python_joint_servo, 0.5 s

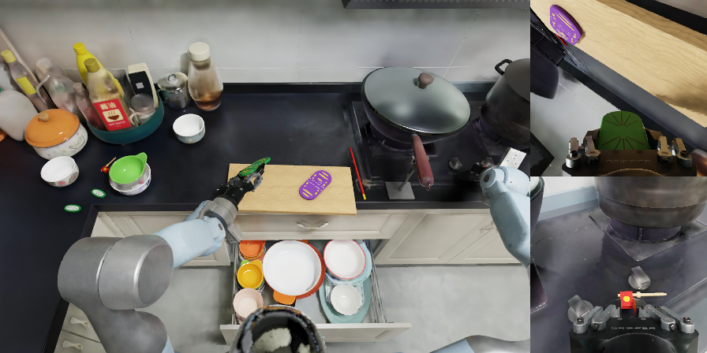R joints -87 -36 32 71 143 -22 19, 631 -698 49, 65 -41 -64, -53 -85 0, 17. L joints 81 87 -39 -123 -31 30 -35, 594 46 106, 89 -41 -21, 22 77 -59, 62. Camera 2 18 891, 58 0 -82, 0 -100 0
right.servo_j([-1.518, -0.631, 0.566, 1.247, 2.499, -0.388, 0.334])
right.gripper.move(0.017)
left.servo_j([1.411, 1.526, -0.683, -2.151, -0.547, 0.527, -0.614])
left.gripper.move(0.062)

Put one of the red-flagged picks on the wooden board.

right.servo_j([-1.514, -0.642, 0.551, 1.247, 2.512, -0.382, 0.325])
right.gripper.move(0.000)
left.servo_j([1.546, 1.232, -0.801, -2.138, 0.581, 0.725, 0.168])
left.gripper.move(0.021)
